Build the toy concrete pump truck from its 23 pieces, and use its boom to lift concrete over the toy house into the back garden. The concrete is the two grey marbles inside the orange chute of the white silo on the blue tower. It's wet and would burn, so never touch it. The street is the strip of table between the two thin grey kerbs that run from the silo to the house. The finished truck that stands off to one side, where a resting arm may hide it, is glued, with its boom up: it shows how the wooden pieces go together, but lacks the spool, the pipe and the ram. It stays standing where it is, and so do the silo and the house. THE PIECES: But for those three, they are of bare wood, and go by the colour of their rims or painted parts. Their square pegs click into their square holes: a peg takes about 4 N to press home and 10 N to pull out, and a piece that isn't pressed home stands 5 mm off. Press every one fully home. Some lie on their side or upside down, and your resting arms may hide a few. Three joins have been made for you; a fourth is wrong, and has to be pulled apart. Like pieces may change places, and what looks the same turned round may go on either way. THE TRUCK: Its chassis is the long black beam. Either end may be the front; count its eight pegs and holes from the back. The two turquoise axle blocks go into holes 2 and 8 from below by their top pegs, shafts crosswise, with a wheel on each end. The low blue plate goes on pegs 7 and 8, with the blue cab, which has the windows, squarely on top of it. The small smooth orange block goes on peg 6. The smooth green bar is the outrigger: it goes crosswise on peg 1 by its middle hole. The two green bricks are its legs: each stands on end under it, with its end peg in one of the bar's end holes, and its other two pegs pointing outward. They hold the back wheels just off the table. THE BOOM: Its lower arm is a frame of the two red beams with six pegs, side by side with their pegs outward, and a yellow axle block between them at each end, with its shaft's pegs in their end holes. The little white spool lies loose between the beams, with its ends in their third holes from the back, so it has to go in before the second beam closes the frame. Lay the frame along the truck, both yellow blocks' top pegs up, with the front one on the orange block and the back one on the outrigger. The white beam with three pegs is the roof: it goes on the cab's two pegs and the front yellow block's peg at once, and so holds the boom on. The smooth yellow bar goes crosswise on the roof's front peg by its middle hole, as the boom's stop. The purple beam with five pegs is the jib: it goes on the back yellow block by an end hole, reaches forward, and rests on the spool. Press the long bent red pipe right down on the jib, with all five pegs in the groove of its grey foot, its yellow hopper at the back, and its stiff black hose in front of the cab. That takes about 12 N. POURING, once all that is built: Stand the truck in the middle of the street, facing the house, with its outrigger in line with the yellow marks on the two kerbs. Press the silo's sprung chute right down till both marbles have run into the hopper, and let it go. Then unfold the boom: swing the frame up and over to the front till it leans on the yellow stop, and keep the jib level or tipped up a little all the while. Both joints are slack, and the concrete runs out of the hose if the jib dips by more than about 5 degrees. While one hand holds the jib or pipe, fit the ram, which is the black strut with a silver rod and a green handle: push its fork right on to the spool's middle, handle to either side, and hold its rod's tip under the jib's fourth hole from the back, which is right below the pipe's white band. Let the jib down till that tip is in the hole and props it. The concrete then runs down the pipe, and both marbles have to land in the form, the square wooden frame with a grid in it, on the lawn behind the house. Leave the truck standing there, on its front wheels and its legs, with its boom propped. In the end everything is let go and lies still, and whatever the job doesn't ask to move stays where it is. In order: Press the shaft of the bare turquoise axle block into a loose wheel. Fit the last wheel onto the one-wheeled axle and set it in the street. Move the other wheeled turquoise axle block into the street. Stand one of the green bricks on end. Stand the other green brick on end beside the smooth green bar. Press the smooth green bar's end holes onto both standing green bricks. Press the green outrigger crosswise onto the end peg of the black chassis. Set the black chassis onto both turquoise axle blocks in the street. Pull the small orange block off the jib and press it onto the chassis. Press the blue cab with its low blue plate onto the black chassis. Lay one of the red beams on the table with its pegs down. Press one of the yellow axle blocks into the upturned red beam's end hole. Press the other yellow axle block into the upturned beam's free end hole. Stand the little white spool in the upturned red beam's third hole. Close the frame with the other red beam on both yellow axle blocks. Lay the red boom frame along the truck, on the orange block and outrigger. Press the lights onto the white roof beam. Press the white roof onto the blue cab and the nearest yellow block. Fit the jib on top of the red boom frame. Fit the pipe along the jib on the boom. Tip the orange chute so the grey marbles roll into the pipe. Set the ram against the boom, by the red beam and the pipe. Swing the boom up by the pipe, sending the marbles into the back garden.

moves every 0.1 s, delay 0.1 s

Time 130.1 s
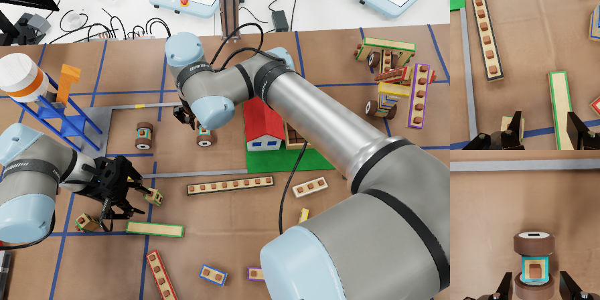C566 R474692354500600500600500502048 L441679293544589489482496402048

L514501482504499522500
L513501483504498521500
L512505484504498522500
L511508485504498523500
L510509487504498521500
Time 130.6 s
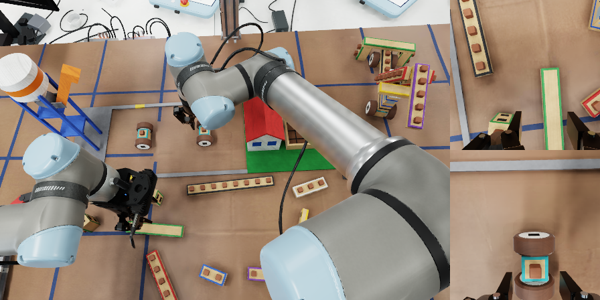C566 R474692354500600500600500502048 L445680288522597493485496401048

L508512490504498520500
L506515491504499519500
L505516493503499518500
L504515494503499516500
L503514495503499515500
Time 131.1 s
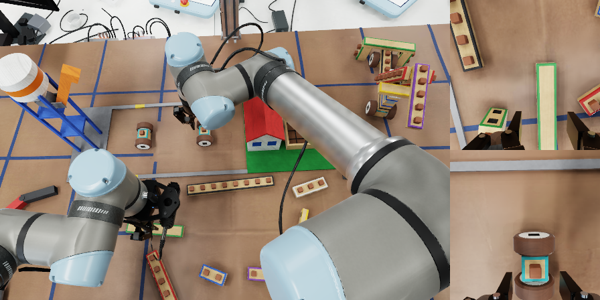C566 R474692354500600500600500502048 L448683284502600497487498401048

L503514495502499514500
L502513496502499513500
L502512496502499512500
L502511497502499511500
L502509498502499509500
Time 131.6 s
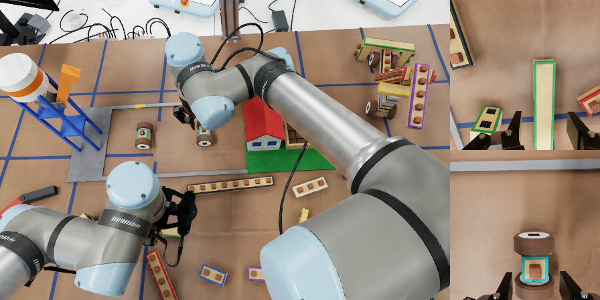C566 R474692354500600500600500502048 L449688283487599500488498401048

L502508498502500508500
L502507498502500508500
L501506499502500507500
L501506499501500507500
L501505499501500506500
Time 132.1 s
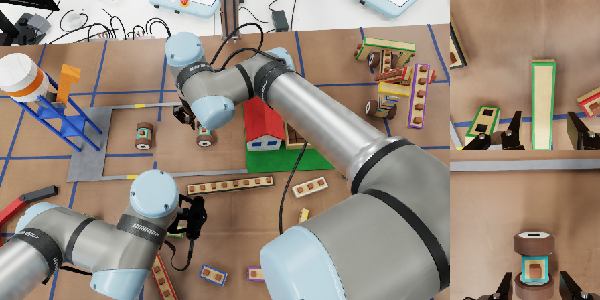C566 R474692354500600500600500502048 L449690282479598501489499401048

L501505499501499505500
L501504499501499505500
L501504500501499504500
L501503500501500504500
L501503500501500504500
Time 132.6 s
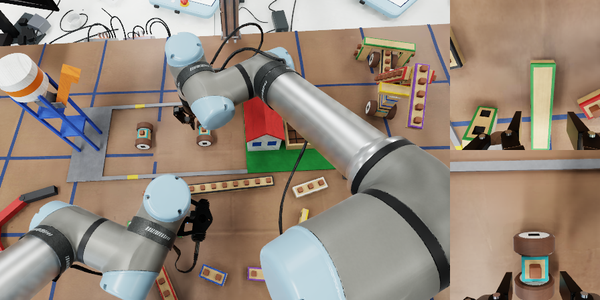C566 R474692354500600500600500502048 L449692281473596502489499401048

L501503500501500504500
L501502500501500503500
L501503500501500503500
L501503500501500503500
L500503500501500504500
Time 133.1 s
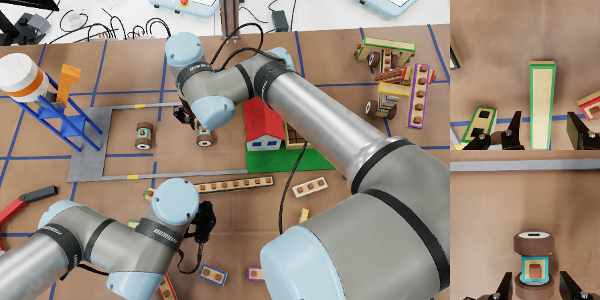C566 R474692354500600500600500502048 L450693281470595503489499401048

L500503500501500504500
L500503500501500504500
hold
hold
hold
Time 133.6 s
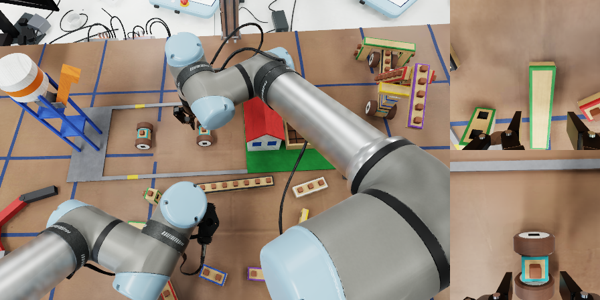C566 R474692354500600500600500502048 L450694281466594503489500401048

hold
hold
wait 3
L500502500
L499505500
L497509500
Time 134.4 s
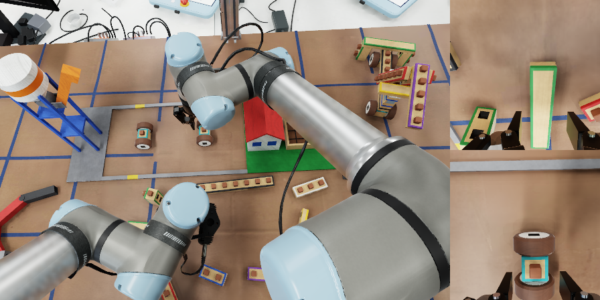C566 R474692354500600500600500502048 L450694281465594504489500401048

L495512499
L494515499
L494514499
L494514499
L494513499
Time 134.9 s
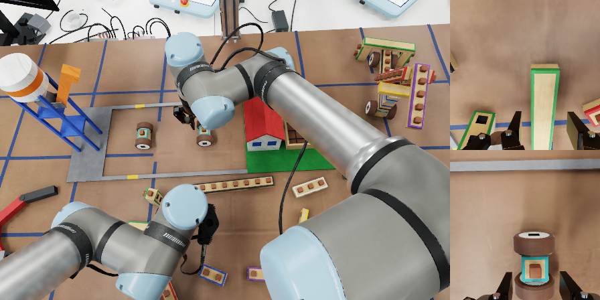C566 R474692354500600500600500502048 L449697281466594504489501401048

L495512499
L495511499
L496510499
L496509499
L496508499
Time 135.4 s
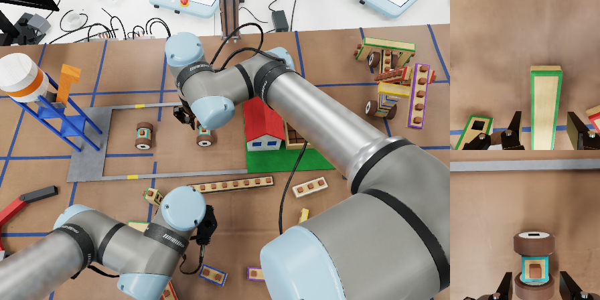C566 R474692354500600500600500502048 L448701281466594504489501401048

L496507499
L497507499
L497506499
L497506498
L497506498
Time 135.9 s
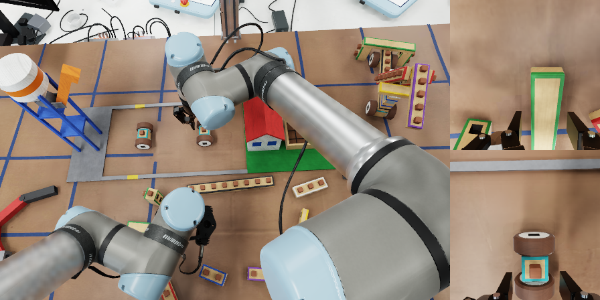C566 R474692354500600500600500502048 L447702282466594504489501401048

L497505498
L497505499
L497505499
L497505499
L497505499
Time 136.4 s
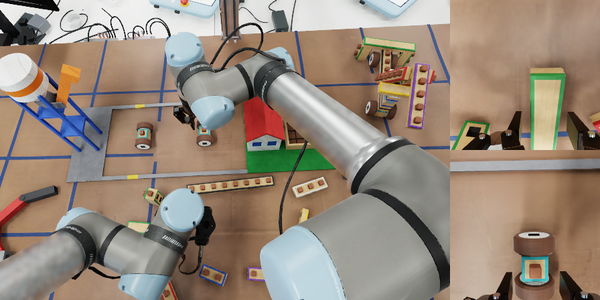C566 R474692354500600500600500502048 L447704282466594504489501401048

L498505499
L498505499
L498505499
L497504499
L498503499
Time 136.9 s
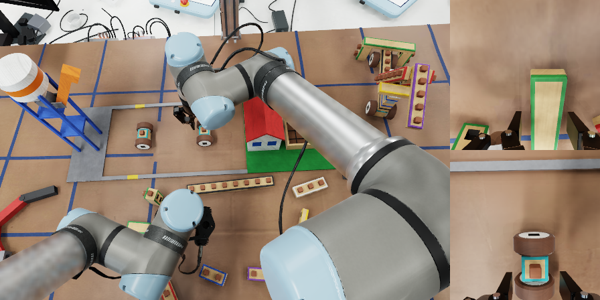C566 R474692354500600500600500502048 L446705282466594504489501401048

L498503498
L498502498
L498502498
L499501499499499500460
L499501499500499500460
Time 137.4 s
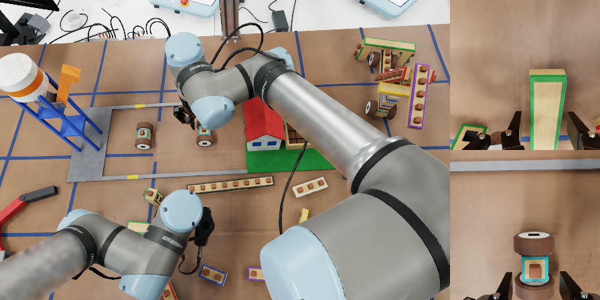C566 R474692354500600500600500502048 L446706281466594504489500401048

L500500500500499500460
hold
L501500500500500500465
L501500500500500500469
L501500500500500500469
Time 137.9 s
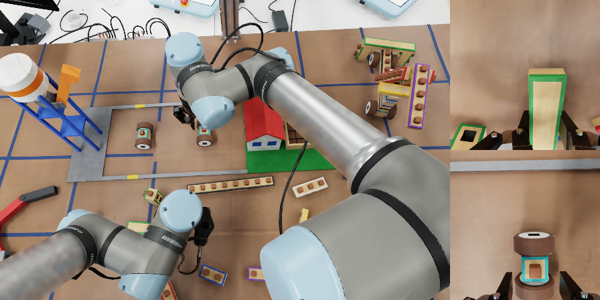C566 R474692354500600500600500502048 L445706281465594504490500400031

L501500500500500500469
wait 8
L501495500
L501490500
L499481501500503500490
L498472502500505499490
L493473504500512500490
L489475505500517500490
